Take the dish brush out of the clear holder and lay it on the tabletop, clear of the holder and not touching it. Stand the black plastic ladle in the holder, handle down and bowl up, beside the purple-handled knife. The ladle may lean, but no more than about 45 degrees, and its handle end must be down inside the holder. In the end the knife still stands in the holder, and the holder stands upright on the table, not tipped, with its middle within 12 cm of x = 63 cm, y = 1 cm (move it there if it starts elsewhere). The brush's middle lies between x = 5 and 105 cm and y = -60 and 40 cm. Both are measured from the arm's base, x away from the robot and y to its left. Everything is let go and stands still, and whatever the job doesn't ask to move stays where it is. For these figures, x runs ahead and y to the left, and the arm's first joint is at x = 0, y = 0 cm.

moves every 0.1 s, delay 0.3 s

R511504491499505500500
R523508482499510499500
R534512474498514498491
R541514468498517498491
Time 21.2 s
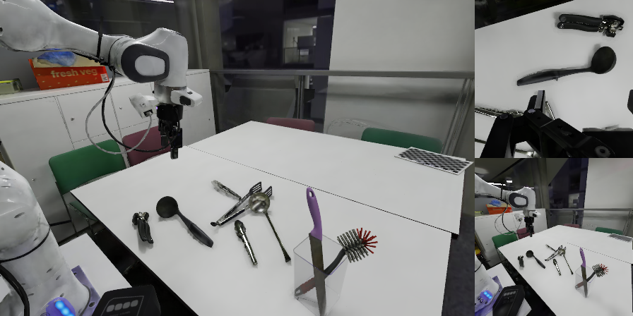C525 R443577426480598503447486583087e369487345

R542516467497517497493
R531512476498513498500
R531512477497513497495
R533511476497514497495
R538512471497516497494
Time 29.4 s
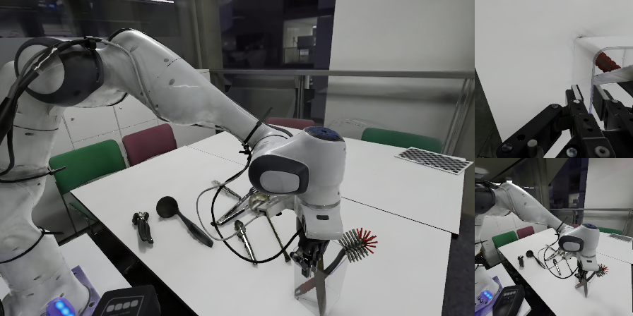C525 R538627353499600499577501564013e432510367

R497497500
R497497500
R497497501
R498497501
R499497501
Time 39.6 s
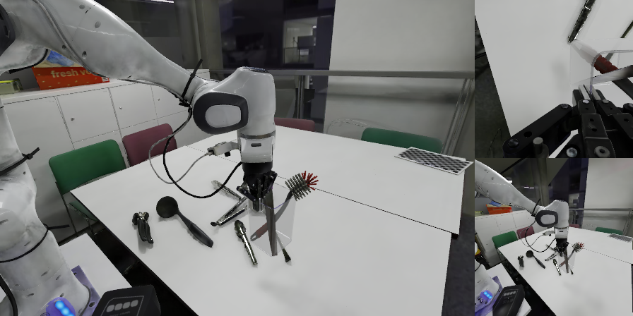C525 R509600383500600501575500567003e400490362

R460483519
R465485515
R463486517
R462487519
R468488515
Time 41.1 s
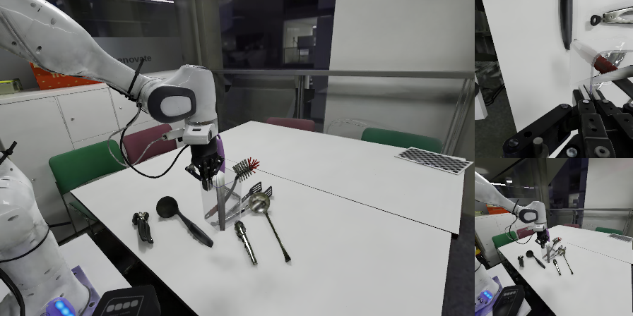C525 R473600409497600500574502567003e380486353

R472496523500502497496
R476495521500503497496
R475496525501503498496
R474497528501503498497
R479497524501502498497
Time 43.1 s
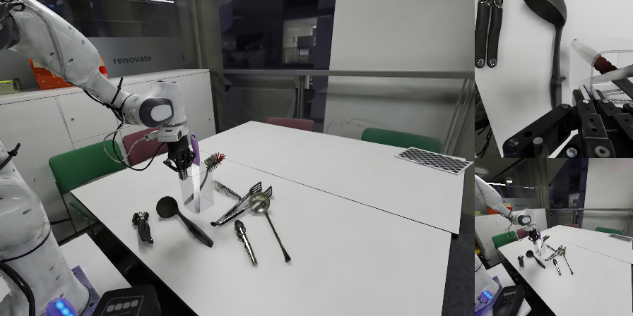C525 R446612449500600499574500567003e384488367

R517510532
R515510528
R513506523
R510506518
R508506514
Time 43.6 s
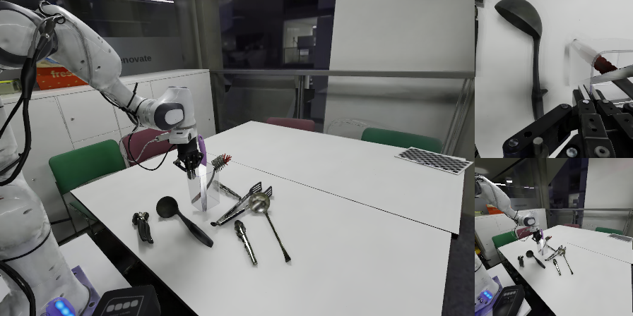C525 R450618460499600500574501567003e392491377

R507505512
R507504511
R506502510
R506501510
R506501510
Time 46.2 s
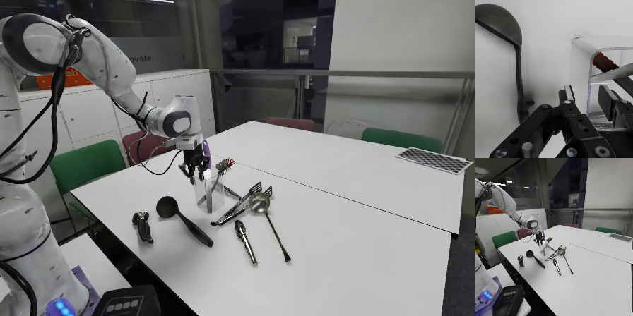C525 R453626465500600500576500565034e397495384

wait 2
R500483500500497499500
R500467500499495499500
R504458501499488497507
R507454502499482495507
R510463502498477494515
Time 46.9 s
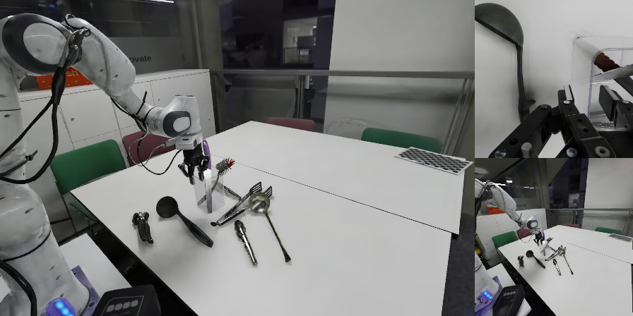C525 R453625465500600499576501565035e396495384

R511474502498474493509
R512483503497473493518
R513489503497472493510
R515490505497471493517
R517490507498471493509
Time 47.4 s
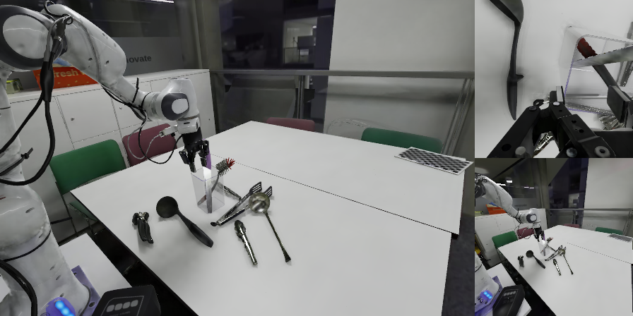C525 R457611466508600497560497580052e393492380

R519490509498470493516
R522490510499470493509
R524492511499471493512
R525494510499473493505
R520498509500480495500
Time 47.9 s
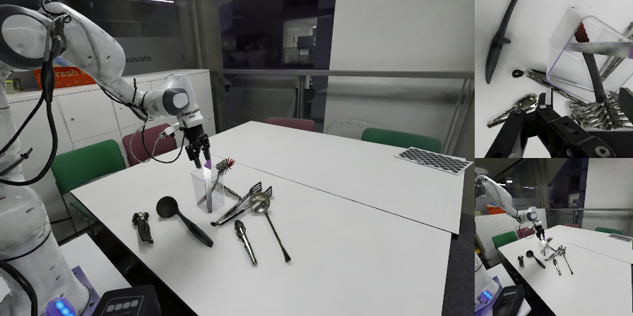C525 R463607468518598496529498596075e393492379

R518500509500482496500
R517502509500484496500
R517503510501485497500
R514504509501489498500
R513504508501489498500
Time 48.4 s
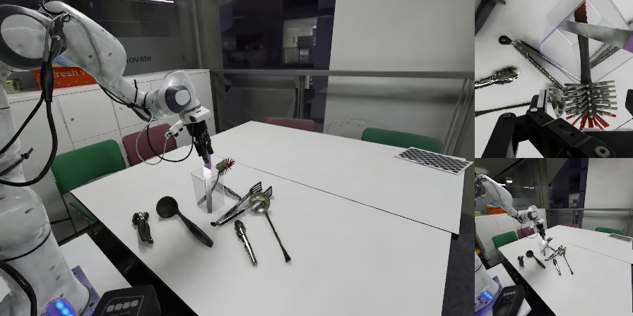C525 R469604470526597499504500600084e393492379

R514503509501489497500
R513503509501489497500
R512503508501490498500
R512503508501491498500
R510503507501493499500
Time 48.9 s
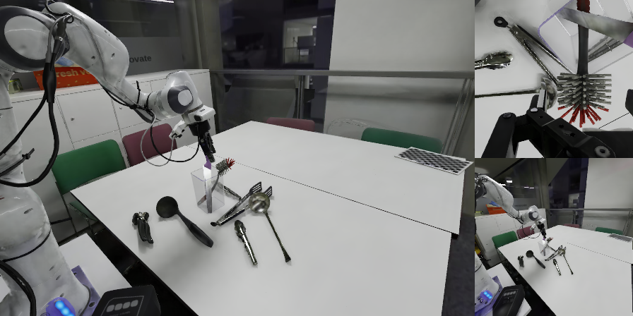C525 R473604471529596501492501600084e394493380

R508503506502495499500
R506504506502496499500
R505504506502496499500
R505504506502496500500
R505504505502496500500
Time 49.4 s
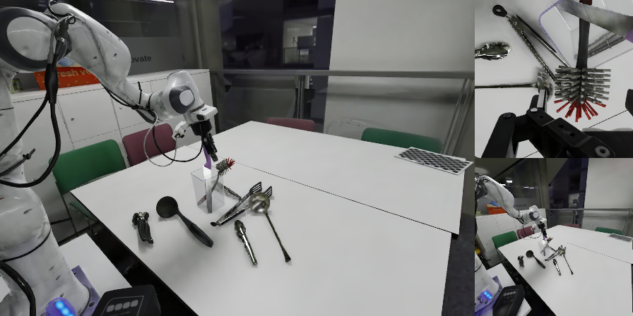C525 R475603472530595502487502599084e395493380

R504504504502497500500
R502503503
R499502502
R497500502
R497499501
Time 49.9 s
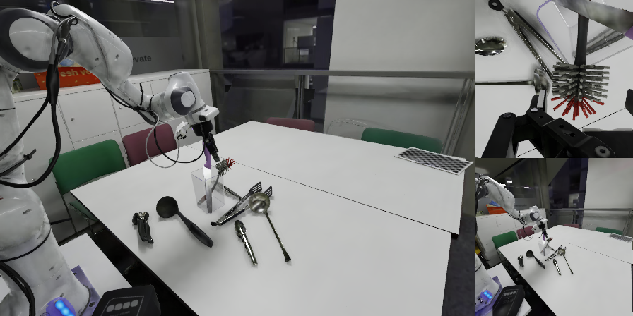C525 R477604472531595504484501599084e396493381

R497499500
R498499499
hold
hold
hold
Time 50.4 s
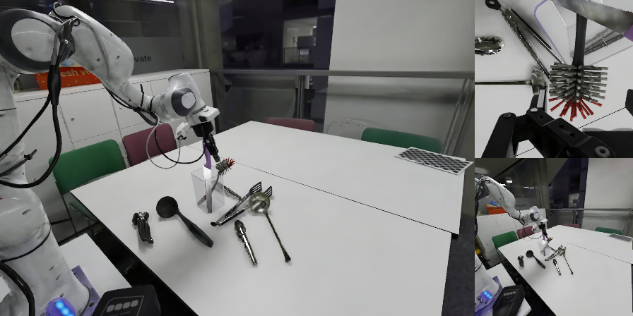C525 R476605473531595505483501599084e396494381

hold
hold
hold
hold
hold
hold
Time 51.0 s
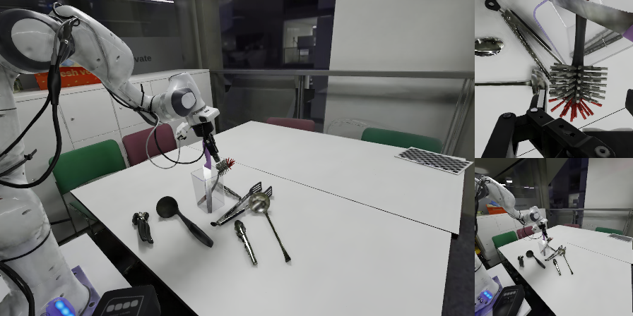C525 R476605473530595505483500599084e396494381

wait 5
R503511499
R506520500
R510529502
R513533504500501500500
R515533505
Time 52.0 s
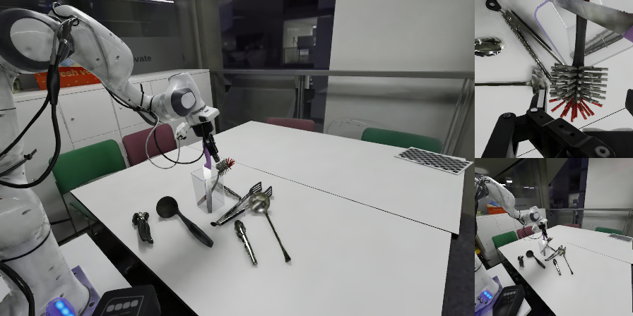C525 R476605473530595505483500599084e396494381

R515529506
R515524507
R515519507
R515515508
R514512508500501497500
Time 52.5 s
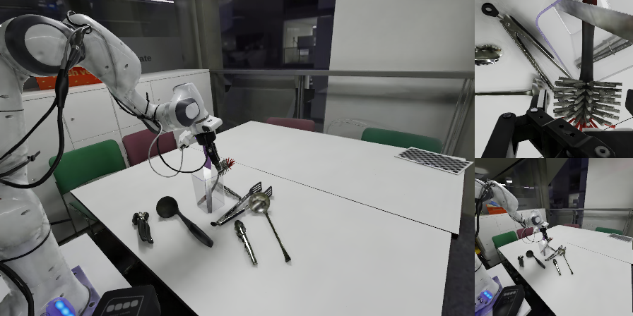C525 R477614472528596505484500599084e399496384

R515511508500501497500
R515512508499501497500
R515511508499501497500
R514510508499501497500
R513508509500501497500
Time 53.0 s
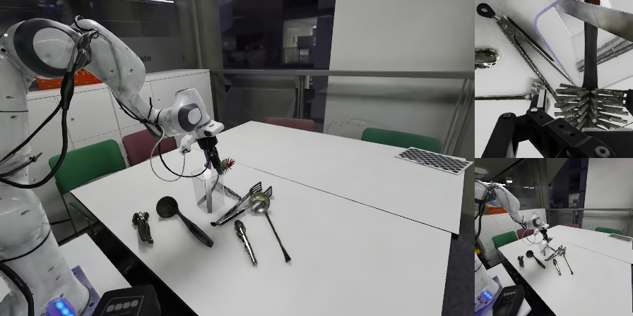C525 R478618472528596505484499599084e401497386

R513507508500501497489
R513506508500501496489
R511505507500501497460
R506504505500501498460
R502502504500500499460
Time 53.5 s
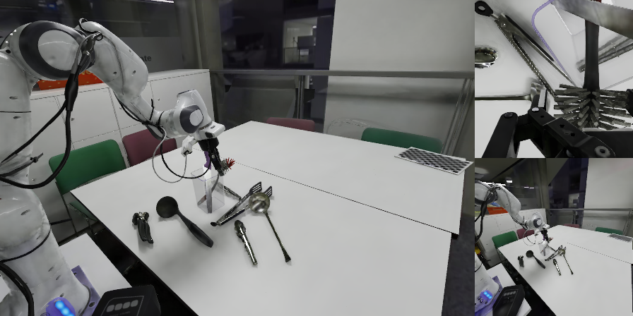C525 R480620472528596505484500599077e402498387

R500500502500500500460
R499498501500500500460
R498498499500500500460
R498498499500500500460
R498498499500500500460
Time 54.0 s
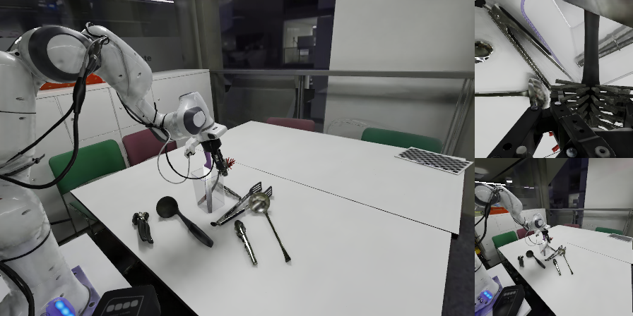C525 R482621474531595505485500599049e404500389

R498498499
R498498499
R498498499
R499498499
R499498499
R499498498
R499498498
R499498498
R499499498
R499499498
R499500498
R498500498
R498500498
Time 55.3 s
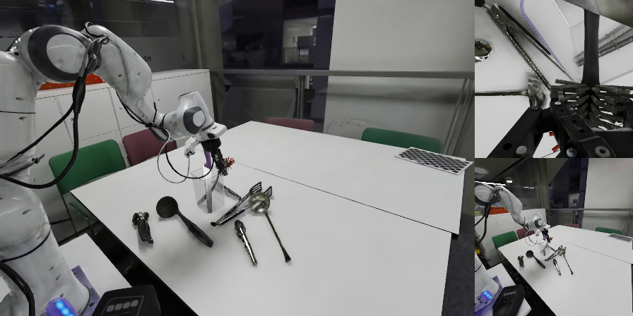C525 R482621474531595505485500599049e404500389

R498500498
R498500498
R499501498
R499501498
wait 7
R501493501501501495490
R501485502502501491490
R499476502504502484490
R495470502506502479490
R491467498507502476490
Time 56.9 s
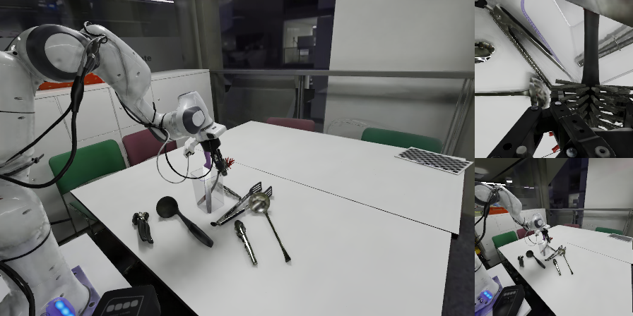C525 R482621474531595504485500599049e403500389

R487467494507502476490
R486466490507502476490
R485465488506502476490
R485456487505502478490
R484447488504502479490
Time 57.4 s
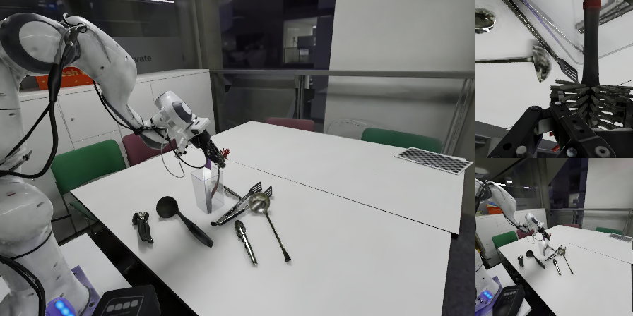C525 R481610473558581507488500599049e395495384

R488437491503502485490
R492431492503501491490
R497430494502500499490
R500432494500499504490
R502440495498498508490
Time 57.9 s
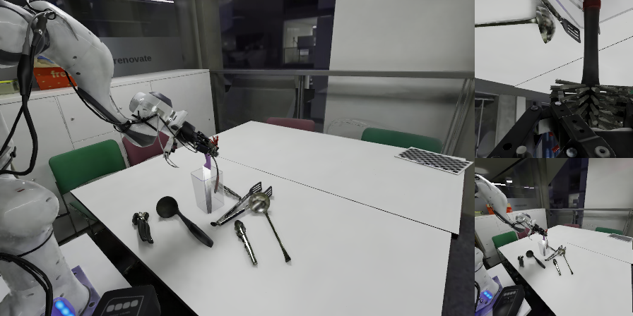C525 R477593469577563509491497600049e387490374

R504446499497497509490
R506456502497497508490
R507464505497498507490
R506474507497498505490
R505481508497498504490
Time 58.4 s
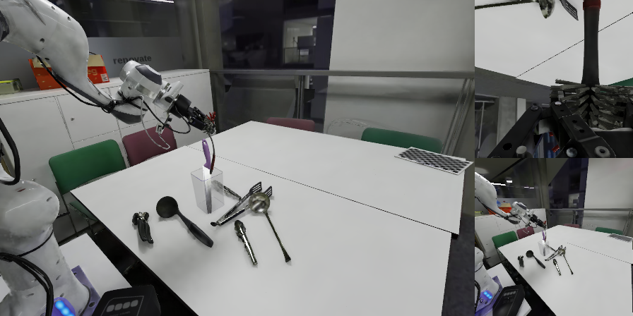C525 R477570466574567510491494599048e382486360

R504489509498498503490
R504493508
R503496508
R503496508
R503496508
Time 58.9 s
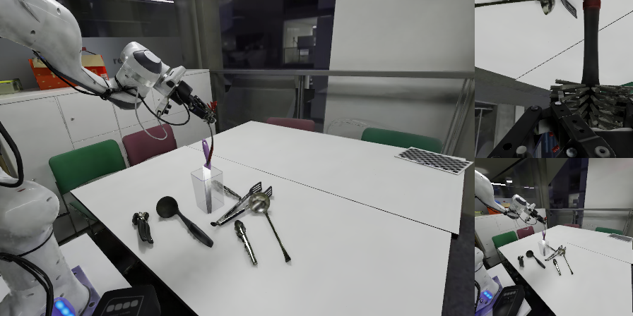C525 R478561466570571510490495599048e381486357

R503496508
R503497507
R503499506
R503502505
R502503504
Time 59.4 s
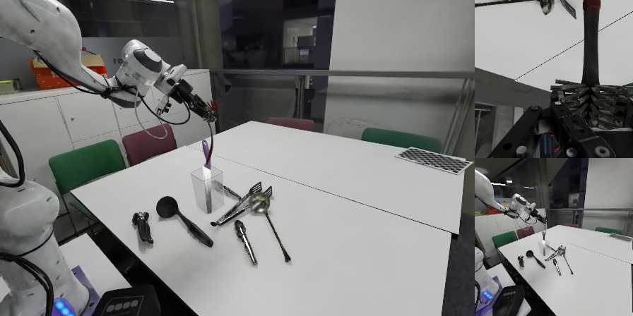C525 R478560467569572511489495599048e381486357

R501502502
hold
hold
hold
hold
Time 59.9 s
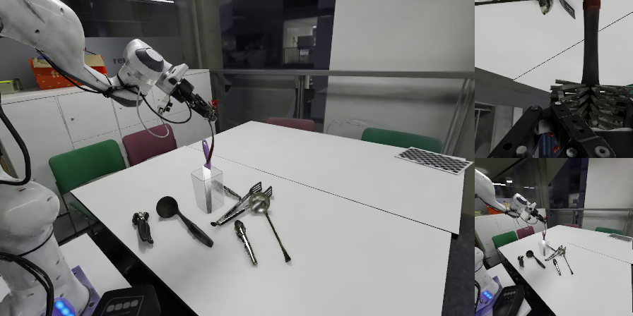C525 R478561468569572510489497599048e382486359

hold
hold
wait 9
R499502499
R499502499
R497504496496496501490
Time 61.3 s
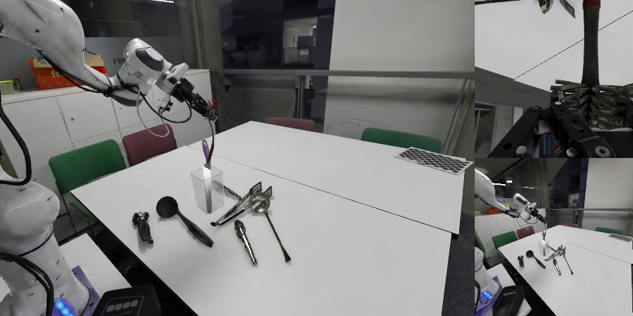C525 R479560468569572510489496599048e382486359

R495506492492492502490
R492509488488486504490
R491509484485483505490
R490509482483480506490
R489509481482479506490
R488512481482479506490
R488514481482479506490
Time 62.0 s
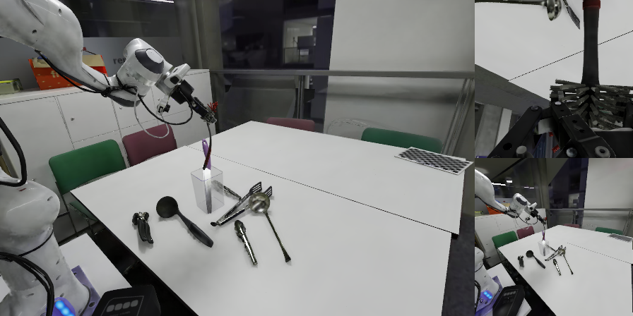C525 R477563465565575510477508597048e382486357

R488518480482478506490
R488520479482478506490
R488524478482478506490
R488526477482478506490
R488529477482479506490
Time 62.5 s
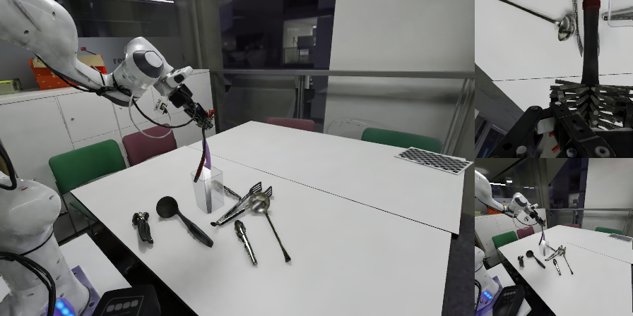C525 R473568459557582507452526584048e381486353

R488532476482479506490
R487535475482479506490
R487537475483479506490
R491527482488484505490
R491527482489485505490
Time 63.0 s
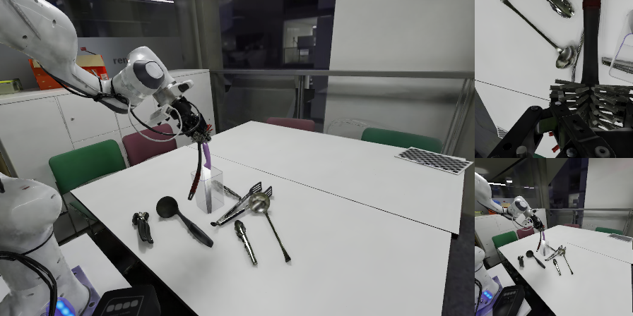C525 R469579450549587500430539560048e382486351

R491529482488484505490
R493526485490487504490
R492529483490486504490
R492532482489485503490
R493531484490486503490
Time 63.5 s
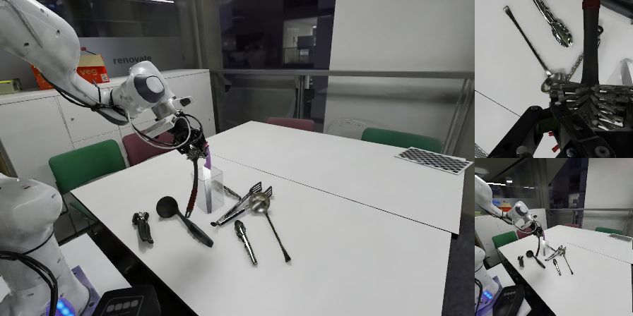C525 R464591442543590493417543537048e382486351

R493534483489485503490
R494536483488483502490
R498530487490485501490
R497533486489484501490
R496534485489483502490
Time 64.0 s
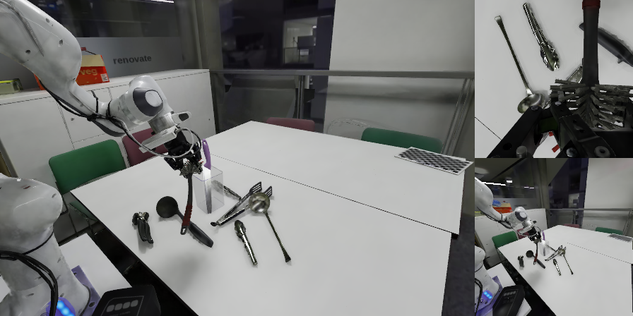C525 R459602433539591486410541517048e383486351

R497532487490484502490
R495534485490484502490
R495536484490483502490
R495534485490484502490
R493537484490484503490
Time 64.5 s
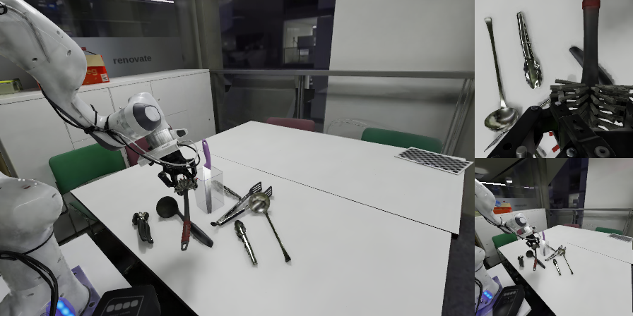C525 R454614426537590478407537494048e384486355

R493538483489483503490
R495534487490484502490
R494536486489483503490
R493538486487481504490
R496530491490485503490
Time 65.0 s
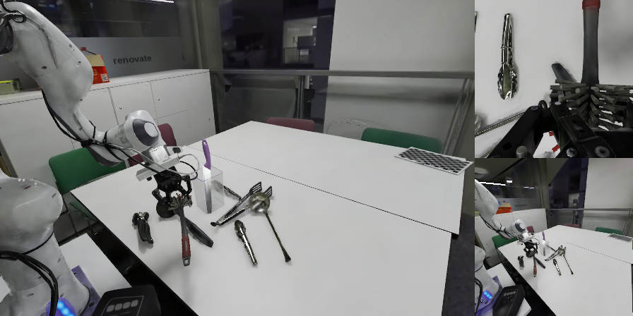C525 R449626417537588471408529473048e385487361

R496531492490485503490
R496531492490483503490
R495535491492485503490
R494537491494489502490
R495535493497492502490
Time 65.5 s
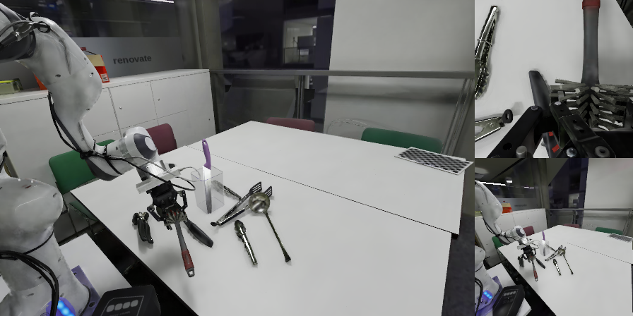C525 R445637410538585464414519453048e387489370

R498527497499495501490
R500524501499496500490
R502521503500496500490
R503520506500496500490
R504519507500496499490
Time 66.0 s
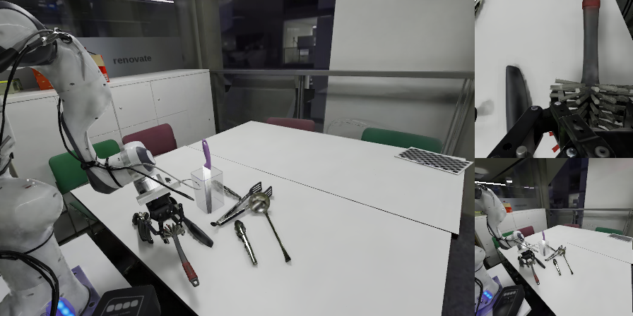C525 R442647406540583461419511443048e389491379

R505518508500497499490
R506517509501497499490
R506517509501497499490
R506517509501497500490
R505514509501497500490
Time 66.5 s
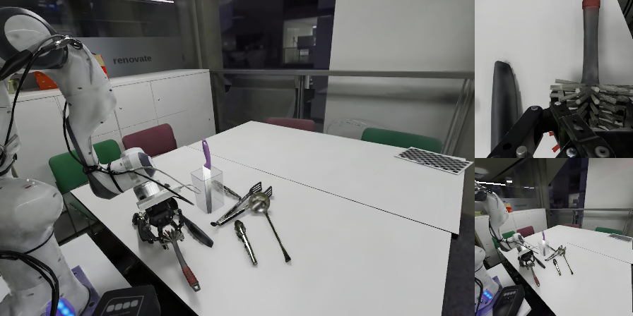C525 R441651404540582460421509440048e390494385

R505512509
R505510509
R505508509502498499490
R505508508502498499539
R504508508503498499539
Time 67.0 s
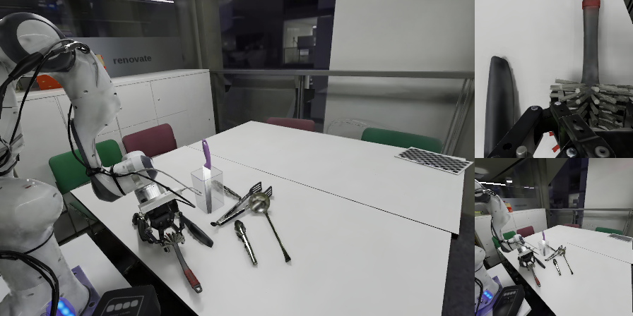C525 R441654404540582459422507438048e391496388

R504507506502499499539
R503506503501500500532
R502504501501501500522
R501502500501501500513
hold
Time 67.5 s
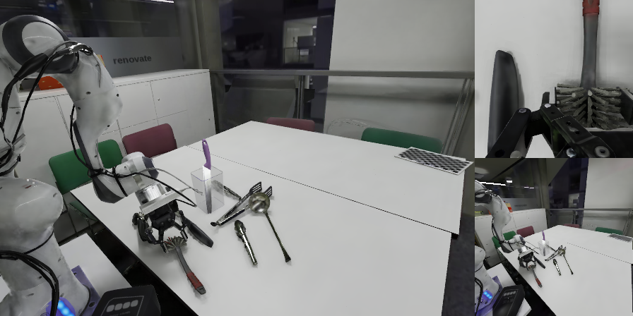C525 R442656406542582461423509437069e391497390

hold
hold
R499498500
R499498500
R499498500
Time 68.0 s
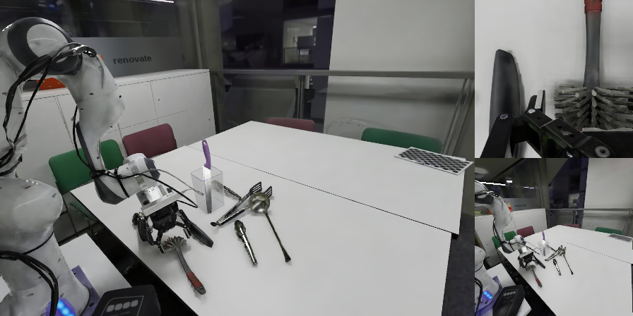C525 R442657406541582461422510438087e392497392

R499498500
R499498500
R499498500
R500498500
R500498500
R500498500
hold
hold
R499499498
R499499498
R499500498
R499500498
R499500498
R499500498
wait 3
